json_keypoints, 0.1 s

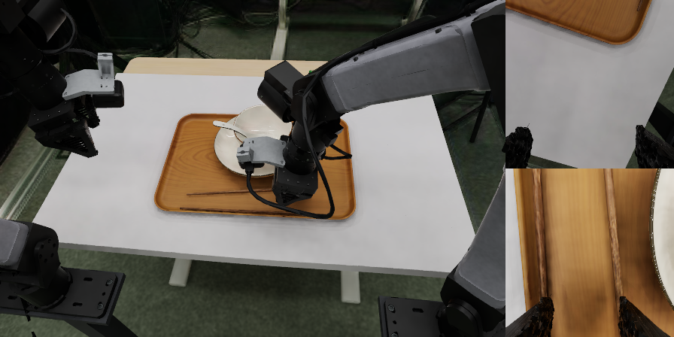R 207 -50 32, -1 25 -97, 100 1 0, 44. L 205 267 158, 7 -19 -98, -94 -34 0, 70. Camera -167 -67 560, 62 12 -78, 11 -99 -6
{"right": {"points": [207.5, -80.6, 148.6, 174.8, -50.7, 32.6, 238.5, -50.1, 32.3]}, "left": {"points": [196.8, 290.8, 275.4, 162.5, 252.4, 158.1, 247.1, 282.6, 157.9]}}

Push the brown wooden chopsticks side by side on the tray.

{"right": {"points": [217.0, -83.3, 147.8, 186.4, -54.9, 32.0, 241.2, -51.9, 31.3]}, "left": {"points": [196.8, 290.8, 275.4, 162.4, 252.4, 158.2, 246.8, 282.5, 157.8]}}
